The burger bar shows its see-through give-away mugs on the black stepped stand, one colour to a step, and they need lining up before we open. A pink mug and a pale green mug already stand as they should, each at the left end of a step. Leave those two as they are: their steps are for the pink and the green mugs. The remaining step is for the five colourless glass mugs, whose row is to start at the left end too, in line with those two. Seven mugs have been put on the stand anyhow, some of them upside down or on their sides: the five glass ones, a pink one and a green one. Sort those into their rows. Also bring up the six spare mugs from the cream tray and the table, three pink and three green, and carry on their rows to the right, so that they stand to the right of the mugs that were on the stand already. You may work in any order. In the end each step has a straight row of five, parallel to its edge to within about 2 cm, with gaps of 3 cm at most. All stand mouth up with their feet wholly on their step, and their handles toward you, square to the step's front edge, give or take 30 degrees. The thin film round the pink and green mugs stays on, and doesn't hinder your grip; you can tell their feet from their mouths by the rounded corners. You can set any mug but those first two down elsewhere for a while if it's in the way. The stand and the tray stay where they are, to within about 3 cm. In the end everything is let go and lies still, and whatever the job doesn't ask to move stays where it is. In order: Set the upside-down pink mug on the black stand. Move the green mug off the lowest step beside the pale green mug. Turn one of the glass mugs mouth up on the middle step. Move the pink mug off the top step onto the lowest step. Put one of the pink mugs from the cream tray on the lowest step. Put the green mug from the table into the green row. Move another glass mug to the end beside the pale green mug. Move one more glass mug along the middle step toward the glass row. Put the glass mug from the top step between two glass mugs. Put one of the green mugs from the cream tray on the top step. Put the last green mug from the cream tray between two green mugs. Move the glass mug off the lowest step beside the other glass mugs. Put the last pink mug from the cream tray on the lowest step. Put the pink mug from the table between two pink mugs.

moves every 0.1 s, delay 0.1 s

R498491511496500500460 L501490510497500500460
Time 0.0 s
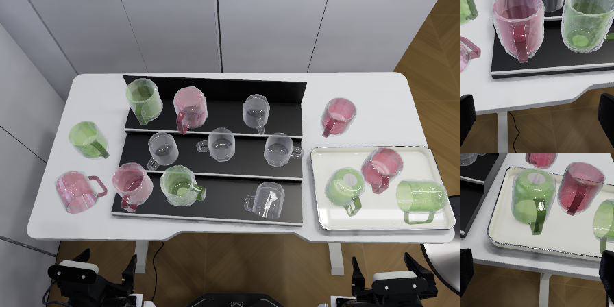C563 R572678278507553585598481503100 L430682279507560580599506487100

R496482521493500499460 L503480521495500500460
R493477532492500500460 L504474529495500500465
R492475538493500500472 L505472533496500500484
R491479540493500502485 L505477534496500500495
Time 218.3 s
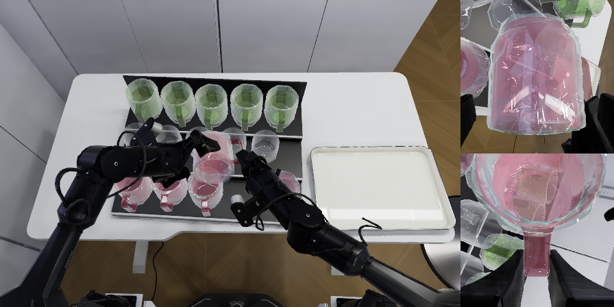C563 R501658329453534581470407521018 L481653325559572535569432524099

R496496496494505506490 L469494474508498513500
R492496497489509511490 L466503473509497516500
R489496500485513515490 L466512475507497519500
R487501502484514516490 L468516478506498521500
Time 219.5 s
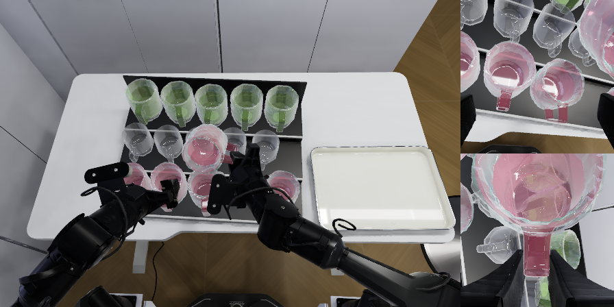C563 R495659328468550581522421557018 L456658310516576563596474506099

R503508490484517514490 L493506500509500505500
R505508489484517514490 L494506500509501504500
R506509487484517513490 L494506500509501503500
R508508485484517513490 L494507500510502503500
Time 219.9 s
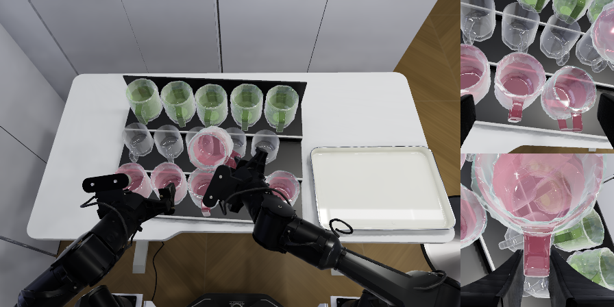C563 R497661325475558578545436562018 L454660309513569571598480502099

R510508482484517513490 L496505500507501502500
R512507480484517513490 L498503500504500501500
R514506479485517513490
R516507478485518513490 L500503500
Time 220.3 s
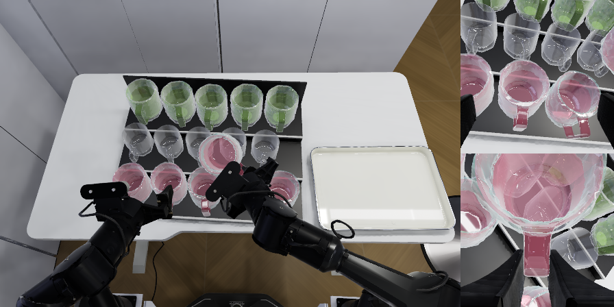C563 R501664320482569570567456560018 L453661309513564576598481499099

R515511478486518512490 L500503500
R515516478485519511490 L500503500
R511520480485519510490 L500503500
R508523482485520509490 L499502500
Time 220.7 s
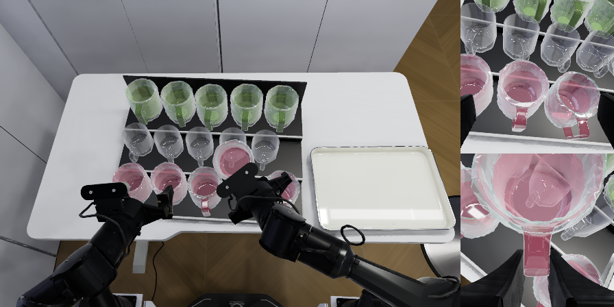C563 R506668314487576563584475548018 L453661309513564576598481499099

R502528485486520508490
R498532487486520507490
R493538491486520506490
R491541493486520504490
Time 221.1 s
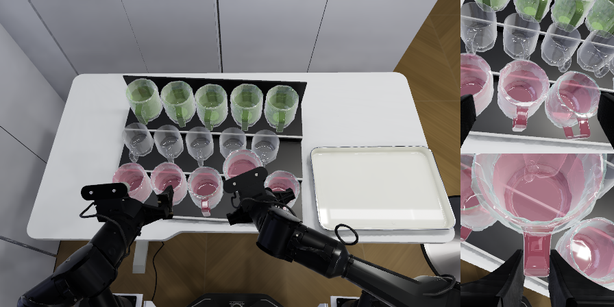C563 R506676311492583555595490530018 L453662309513564576598481499099

R491538494488517503490
R491534495490514502490
R492528496493511502490
R493524497495508501490
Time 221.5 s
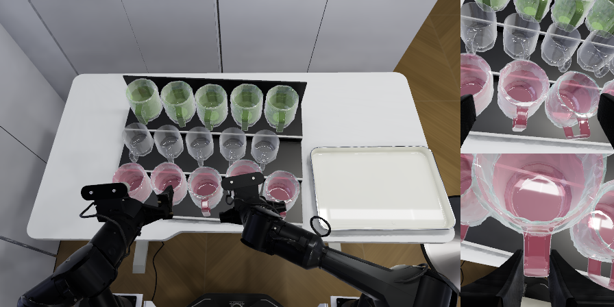C563 R503687310498589546599495513018 L453662309513564576598481499099

R494520498496506501490
R495518498496505501490
R496516497497503500490
R498515497497503500490
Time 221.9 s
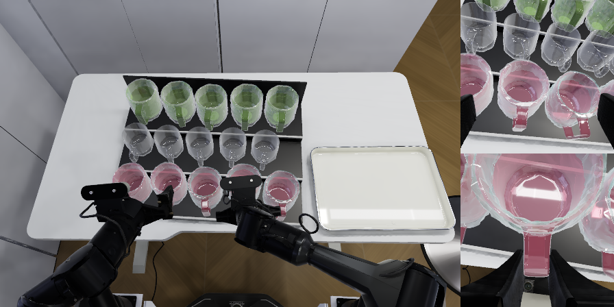C563 R502691310499590544600497507018 L453662309513564576598481499099

R499514498
R499513498
R499513498
R499513499
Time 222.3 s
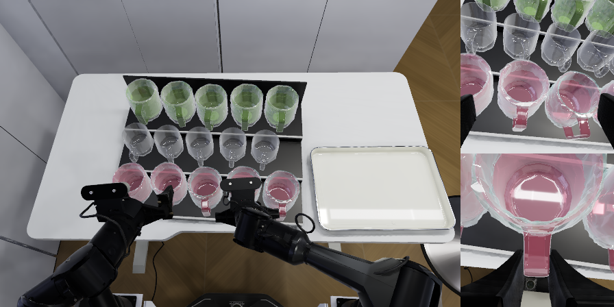C563 R502694310499590543600498506018 L453662309513564576598481499099

R499511499
R500508499
R500506499
R500505499
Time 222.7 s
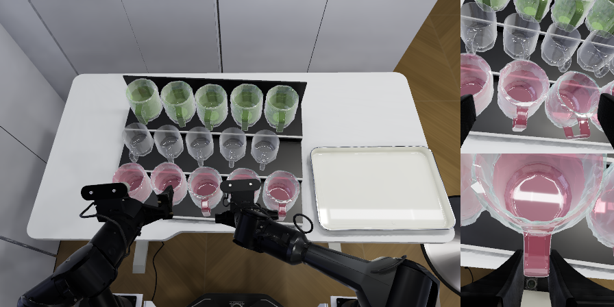C563 R501696310499591542600498505018 L453662309513564576598481499099

R500504499
R501504499
R501504499
R500502499
hold
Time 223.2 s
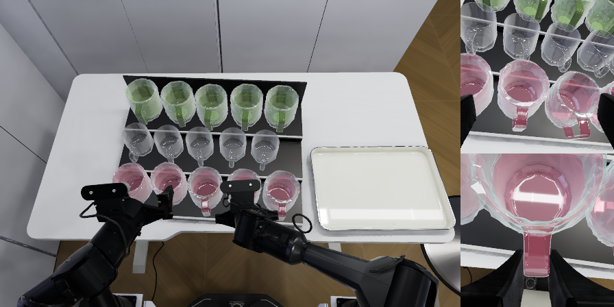C563 R502697310500591542600497505018 L453662309513564576598481499099

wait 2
R500501500500500500521
R500500500500500500521
R500500500500500499516
hold
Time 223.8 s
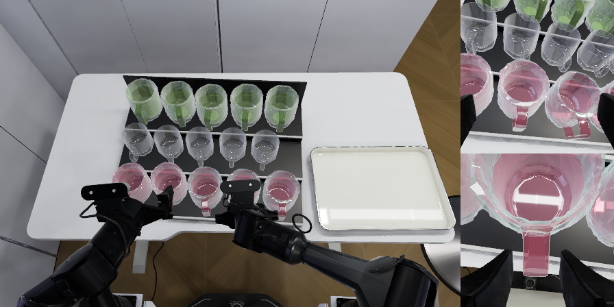C563 R502697310500591542600497505038 L453662309513564576598481499099

hold
hold
hold
hold
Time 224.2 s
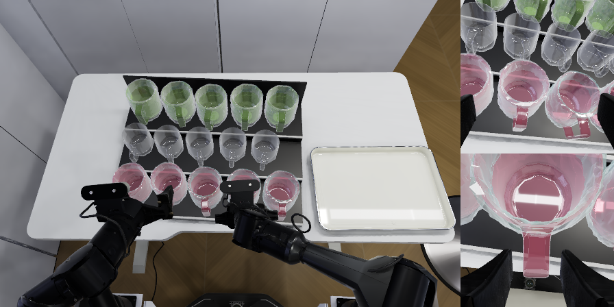C563 R501697310500591542600497505038 L453662309513564576598481499099

hold
R501493497
R501486493
R510480490500500501500
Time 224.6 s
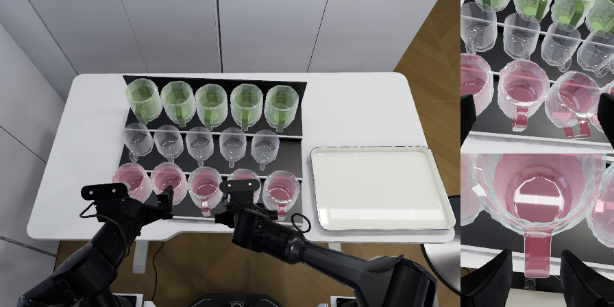C563 R501696310501591542600497505038 L453662309513564576598481499099

R518474488
R529478488500501504500
R537486488499501504500
R541492489499502506500
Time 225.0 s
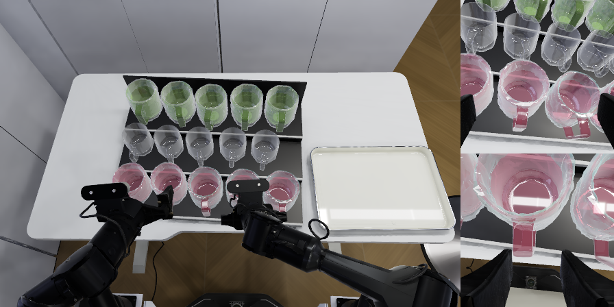C563 R507688307498590544600500505038 L453662309513564576598481499099

R541493490499503508500
R541485492500502508500
R541477494501501508500
R535477495501500505500
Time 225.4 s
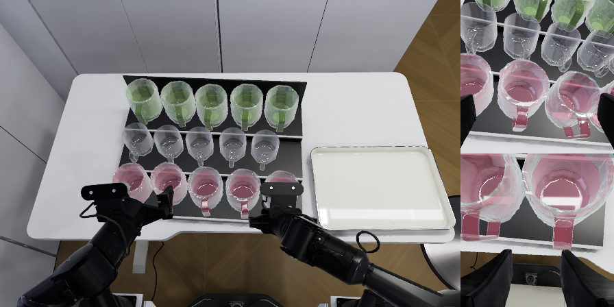C563 R521684304494590544600507501038 L453662309513564576598481499099

R530482494
R519492494
R510497495
R504500496
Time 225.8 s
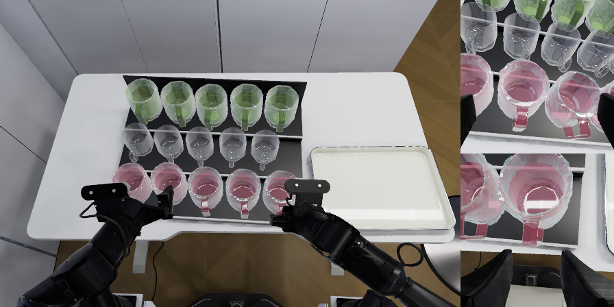C563 R529678303491589545600509501038 L453662309513564576598481499099

R502501497
R501501497
R501500497
R501501498
R501501499
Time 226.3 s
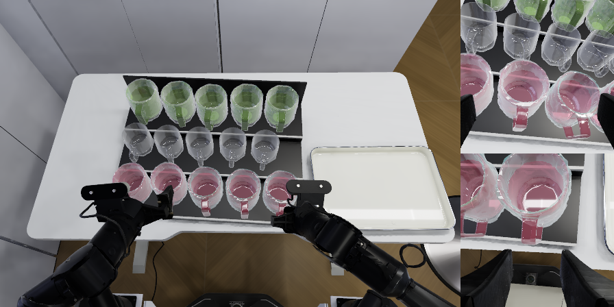C563 R530678302491589545600510501038 L453662309513564576598481499099

hold
hold
hold
hold
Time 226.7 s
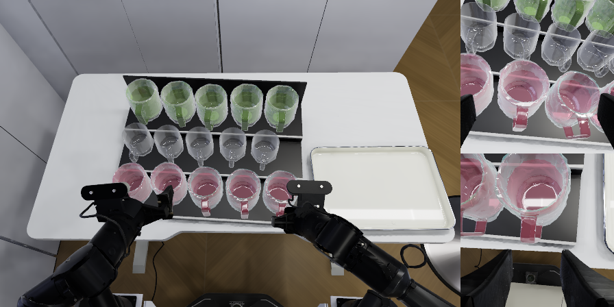C563 R530678302491589544600510501038 L453662309513564576598481499099

hold
hold
hold
hold
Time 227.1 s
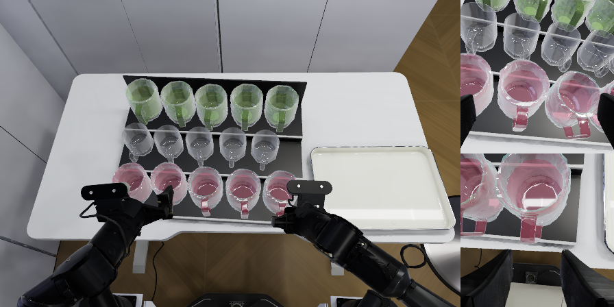C563 R530678302491589544600510501038 L453662309513564576598481499099

hold
hold
hold
hold
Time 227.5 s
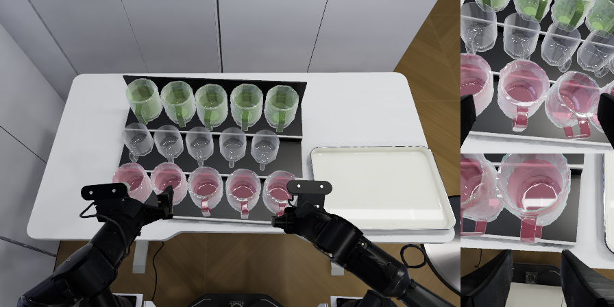C563 R530678302491589544600510501038 L453662309513564576598481499099

hold
hold
hold
hold
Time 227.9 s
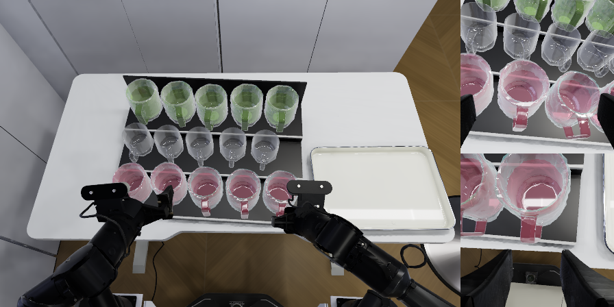C563 R530678302491589544600510501038 L453662309513564576598481499099

done
